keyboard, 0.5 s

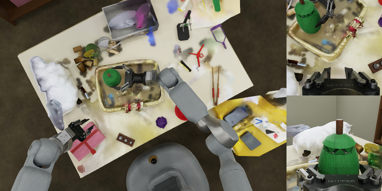R -162 1180 161, -96 28 6, 7 1 100, 91. L -243 1104 -58, 36 87 32, 66 1 -75, 33. Camera 1263, 0 100 6, 100 0 0

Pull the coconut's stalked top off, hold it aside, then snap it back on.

R> a14 f13 s1 x21 L> d11 r26 w63 i3 q5 l3 z2
